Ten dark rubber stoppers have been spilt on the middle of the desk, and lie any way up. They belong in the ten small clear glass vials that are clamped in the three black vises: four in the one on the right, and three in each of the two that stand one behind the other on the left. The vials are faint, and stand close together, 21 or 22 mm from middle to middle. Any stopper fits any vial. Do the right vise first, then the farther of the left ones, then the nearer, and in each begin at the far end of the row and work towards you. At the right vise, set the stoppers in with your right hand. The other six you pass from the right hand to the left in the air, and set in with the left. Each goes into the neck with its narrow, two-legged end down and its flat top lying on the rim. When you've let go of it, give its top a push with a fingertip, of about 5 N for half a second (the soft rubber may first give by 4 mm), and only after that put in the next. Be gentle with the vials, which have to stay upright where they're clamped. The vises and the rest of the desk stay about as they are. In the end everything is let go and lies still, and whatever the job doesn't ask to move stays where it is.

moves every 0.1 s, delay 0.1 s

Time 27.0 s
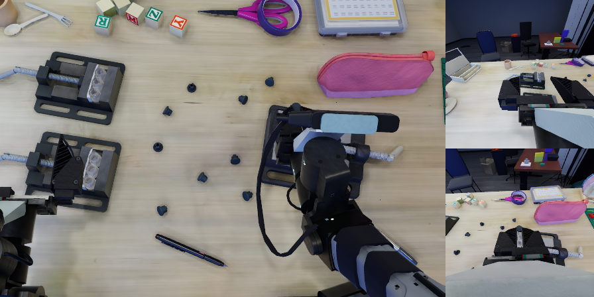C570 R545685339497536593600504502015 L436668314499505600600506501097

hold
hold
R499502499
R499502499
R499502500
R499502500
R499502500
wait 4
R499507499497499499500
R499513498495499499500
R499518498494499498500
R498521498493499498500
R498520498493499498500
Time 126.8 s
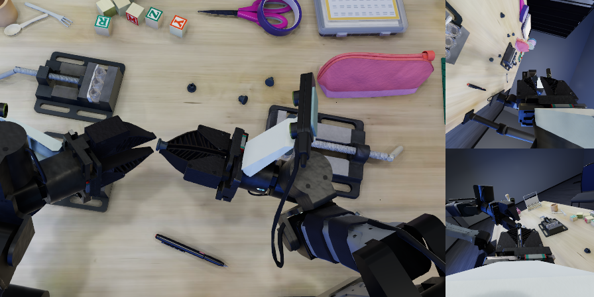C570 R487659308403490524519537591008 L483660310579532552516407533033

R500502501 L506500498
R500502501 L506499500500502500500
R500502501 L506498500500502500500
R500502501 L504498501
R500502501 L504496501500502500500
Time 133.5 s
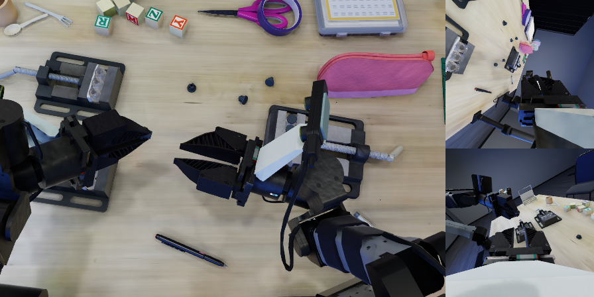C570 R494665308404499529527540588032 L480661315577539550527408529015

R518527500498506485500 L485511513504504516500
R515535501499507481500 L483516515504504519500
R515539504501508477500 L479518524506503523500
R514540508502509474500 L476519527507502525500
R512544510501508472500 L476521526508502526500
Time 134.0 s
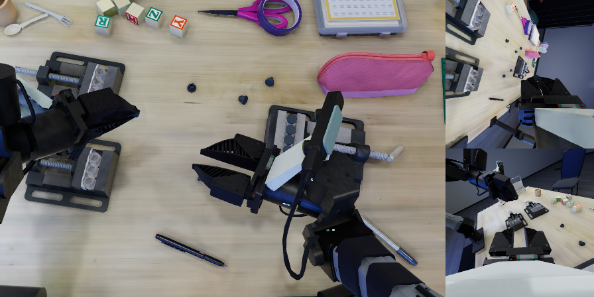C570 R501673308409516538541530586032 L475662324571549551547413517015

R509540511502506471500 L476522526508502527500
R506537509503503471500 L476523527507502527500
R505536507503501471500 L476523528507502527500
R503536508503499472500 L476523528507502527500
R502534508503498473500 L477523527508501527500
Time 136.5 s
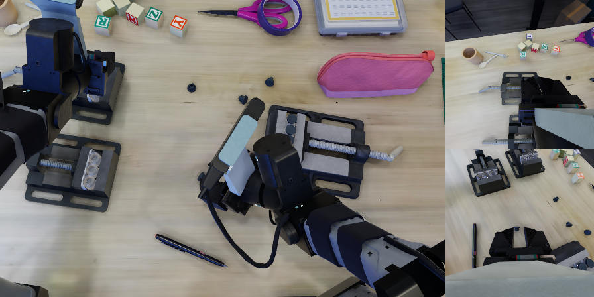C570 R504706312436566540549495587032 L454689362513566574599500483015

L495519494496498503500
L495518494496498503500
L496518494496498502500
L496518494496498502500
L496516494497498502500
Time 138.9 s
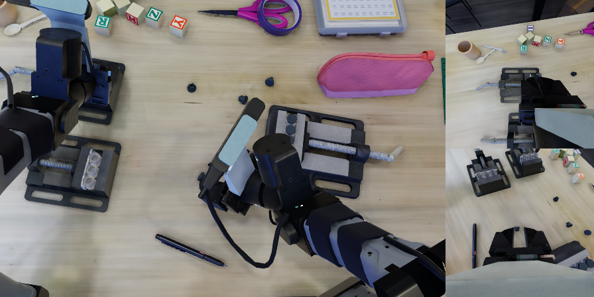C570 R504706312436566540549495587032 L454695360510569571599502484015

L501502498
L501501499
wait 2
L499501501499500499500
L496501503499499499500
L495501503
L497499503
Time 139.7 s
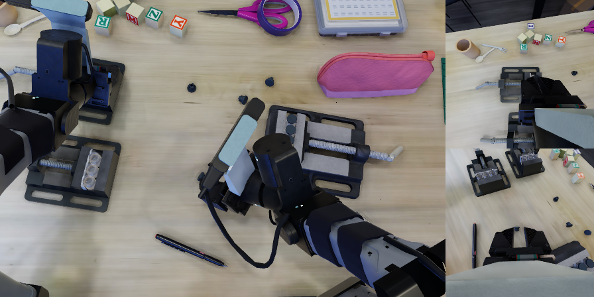C570 R503706312436566540549495587032 L454696360510570570599502484015

L497497503
L497497504
L497497503
L497497504
L498496503
L499496503
L500496503
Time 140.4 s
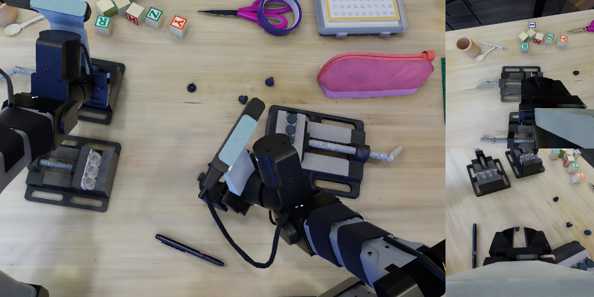C570 R503706312436566540549495587032 L453697360510571570599502484015

L501496503
L501497502
hold
hold
hold
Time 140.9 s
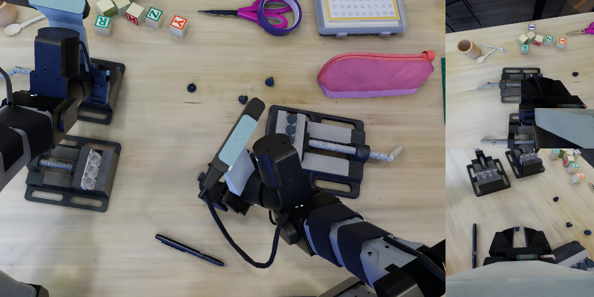C570 R503706312436566540549495587032 L453696361510570571599502484015

hold
L500503499
L500505499498500501500
L499507498
L499508498
L500507498498500501500
L500507498
L499506498
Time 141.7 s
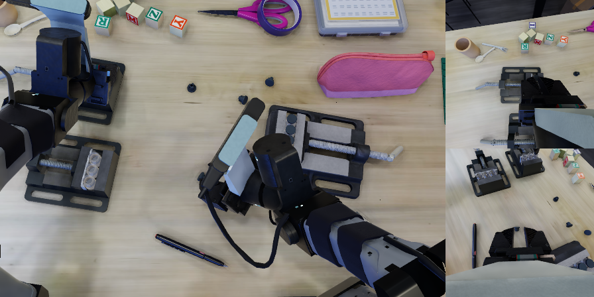C570 R503706312436566540549495587032 L453698360510571569599502484015

L499503498
L500502498
L500502498
L500502498
L499502498
L500502498
L500502498
L500502498
L500502498
L501502498
L500502498
L500502498
L500502498
L500502498
L500502499
L499501499
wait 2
R501505497498500499500 L500501499500500500517
R502510495497500498500 L500500500500500500517
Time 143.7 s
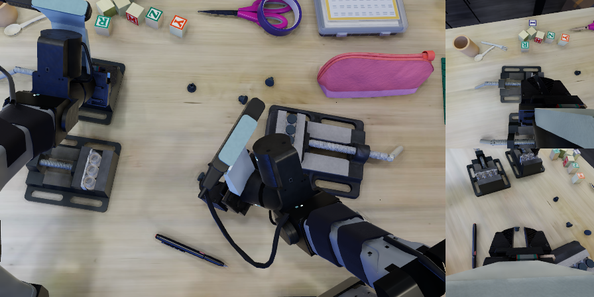C570 R504706312436566540549495587032 L453699360510572569599501484020

R502509495497500498500 L500500500500500500511
R502510495497500498500 L501494502
R503509495497500498500 L501491502502500500500
R503511495496500498500 L501488502503500499500
R503510494496500498500 L500485503504500499500
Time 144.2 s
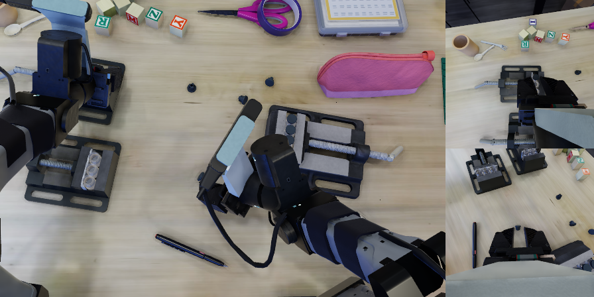C570 R504708311437568537548497588032 L453699360510572569599501484031

R503509495497500498500 L500485503504500499500
R503509496497500498500 L501486503503500499500
R503511496496500498500 L501487502503500500500
R503510496496500498500 L501487502503500500500
R502506497 L500487503503500500500
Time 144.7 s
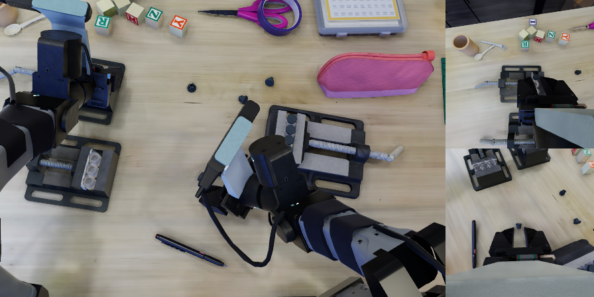C570 R504712310438571535548499588032 L453699360510572569599501484031

R501502499 L500487503503500499500
R501502498 L500487503503500499500
R502502498 L501487502503500499500
R502503497 L501489502
R502503497 L500493502
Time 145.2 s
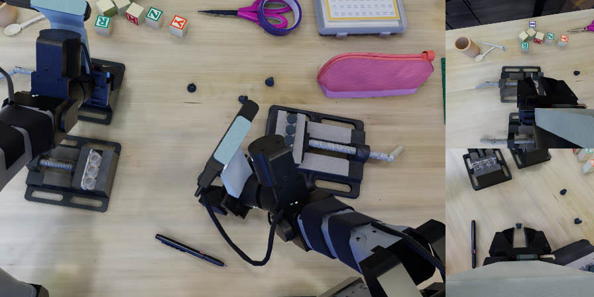C570 R504711310438570535548499588032 L453696360510570570599502484031

R502503497 L500498501
R502503497
R502503498
R501502498
hold
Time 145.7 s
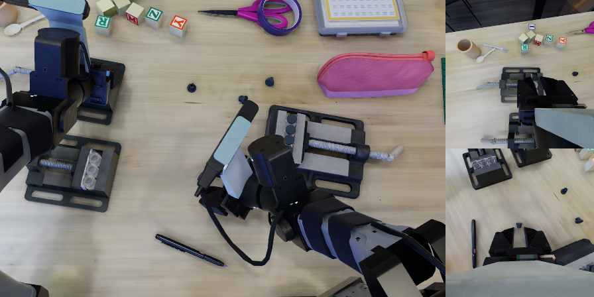C570 R504712310438571534548499588032 L453696360510570571599502484031

hold
hold
hold
R500500500500500500469 L495499502500498500500
R500501500500500500469 L489498503500497500500
R500500500500500500488 L485499503500496500500
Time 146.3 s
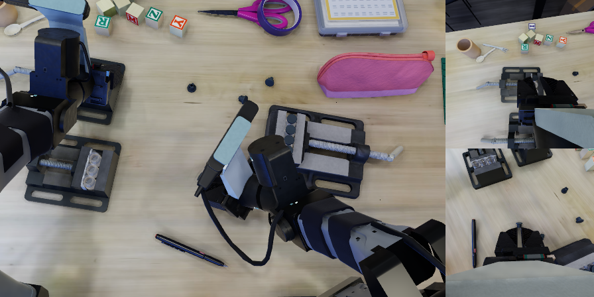C570 R504712310439571534548500588010 L452696360510571570599502485031

R500500500500500500491 L482500504500495500500
R500500500500500500491 L488503504500497500500
R500500500500500500491 L494507503499498500500
L498507502
L499509502498500500500
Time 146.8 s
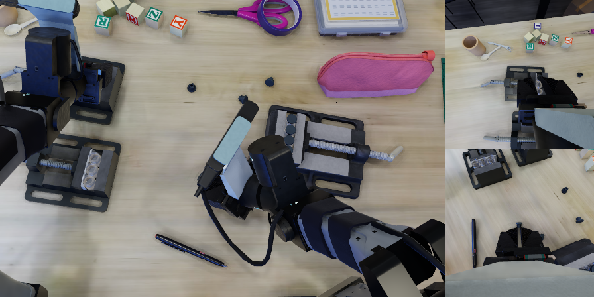C570 R504712310439571534548500588010 L449696360508571570599502488031

L499511502
L499514500496500501500
L498516498495499501500
L498518496494499501500
L498519495493500501500
L498517496494500501500
L499516498495500501500
L499514499496499500500
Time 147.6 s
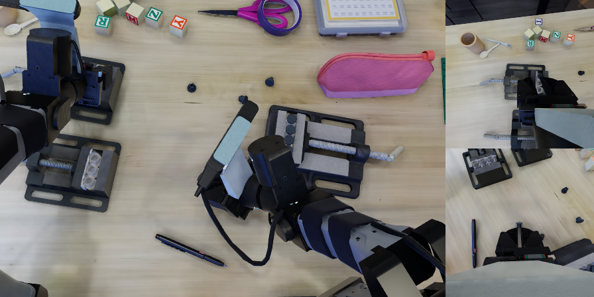C570 R504712310439571534548500588010 L449698359507573568599501488031

L499513500497499500500
L499512500497500500500
L499512500497500500500
L499510500
L499509499
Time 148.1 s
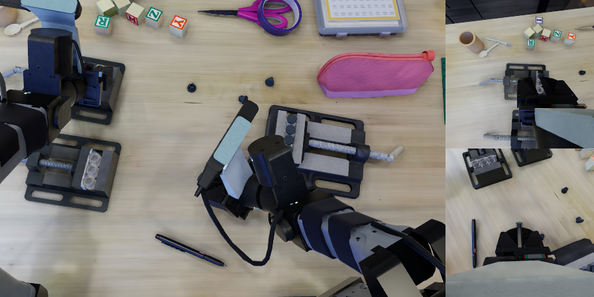C570 R504712310439571534548500588010 L449699360507574567599501488031

L498509498
L498509497
L498511495496499501500
L498513493495499501500
L497515490494500501500
L497517488493500501500
L497519486491500501500
L497519486492499501500
L497519486492499501500
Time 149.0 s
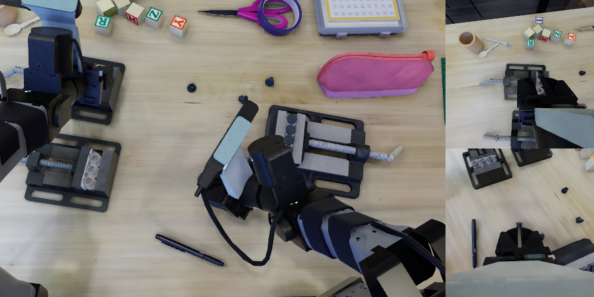C570 R504712310439571534548500588010 L449699360507574567599501488031

L497519486492500501500
L497519486492500501500
L497519486492500501500
L497519486492499501500
L497519486492499501500
L497519486492500501500
L497519486492500501500
L497519486492500501500
R498490497500499504491 L499503498500500500500
R495479494499498508491 L500488510508500499500
R491459498502498515491 L500478512511500499500
R489440504507500520491 L501467514515500498500
R485437510509501522491 L500464511514500499500
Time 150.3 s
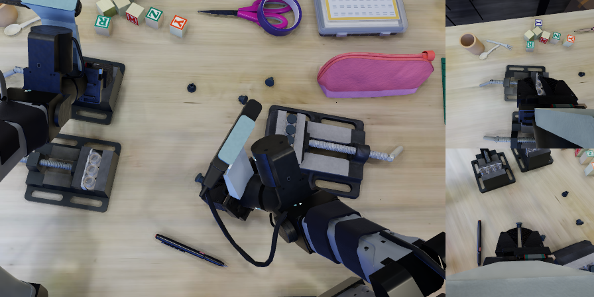C570 R503704310432564534547503588010 L449697361507572569599501488031

R481443510509500521491 L499461507514499499500
R480450511509500519491 L499458504513499499500
R470459513507499518491 L507464492508502495500
R461464514506498517491 L515474481501504491500
R462473513505498514491 L522476469496506486500
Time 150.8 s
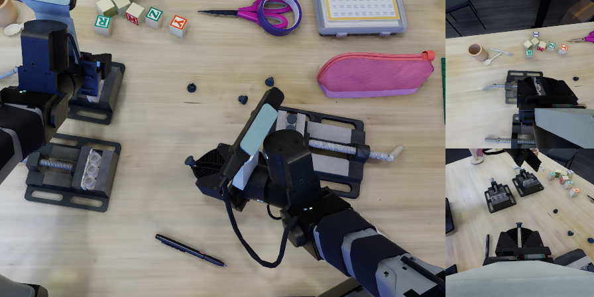C570 R495692312421550537547508588010 L450688362510566575599500487031

R469479512504498511491 L526478460493507482500
R481479511505500509491 L521482466494506485500
R488478511506501507491 L523484463493506483500
R491479508507501506491 L524488459491507482500
R493481507506500505491 L519491465492506485500
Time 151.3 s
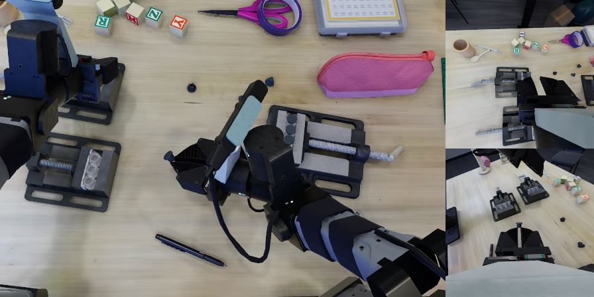C570 R489691313418546535545513588010 L458682353527568568596481481031

R493483507506500504491 L520489462493506484500
R494484507506500504491 L523489459492507482500
R495486506505500504491 L527489453491508479500
R497490504504500503491 L529487452491508478500
R498495502 L531489453491509477500
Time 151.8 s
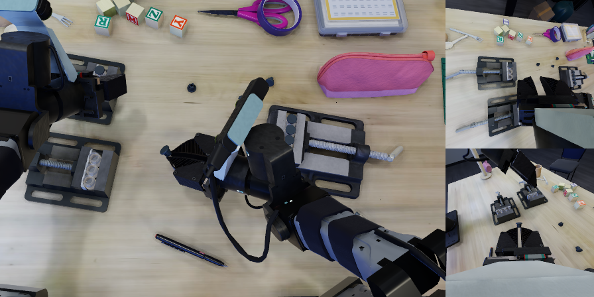C570 R488688315417541537544511589010 L465678342544566561590462477031

R499498501 L532491453491509477500
L533495456491509477500
L533497458492509477500
R501502499 L525495470496507483500
L523496476499507487500
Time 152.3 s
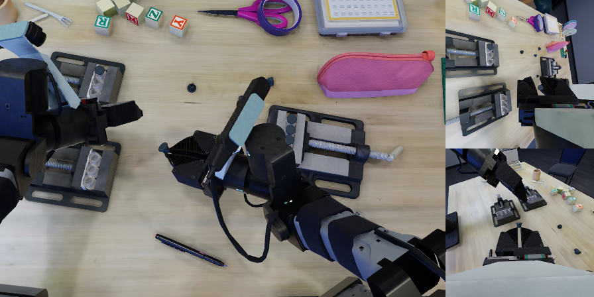C570 R487687315416540537544510589010 L475680327565560547574436479031

L520495482502506489500
R501502499 L519498481502505490500
L517498482502505492500
L515495486503504493500
L512492490504503494500
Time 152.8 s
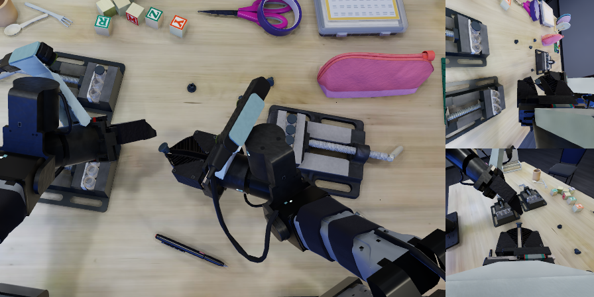C570 R487687315416540537544510589010 L481683322571557542568429480031

L510493491504503494500
L509494491504503495500
L509496490504504495500
L509497489503504496500
L509498489503504496500
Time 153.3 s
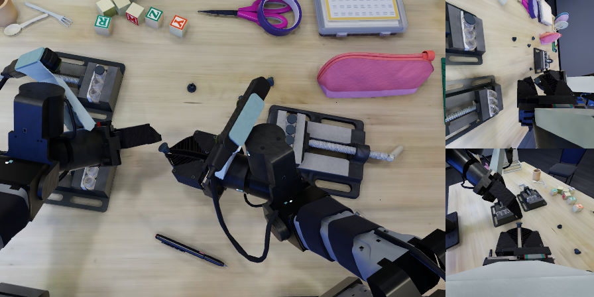C570 R487687315416540537544510589010 L482684321573555541566427481031

L508497490503503496500
L507496492503503497500
L506494493504503497500
L505493494504503497500
L505493494504502497500
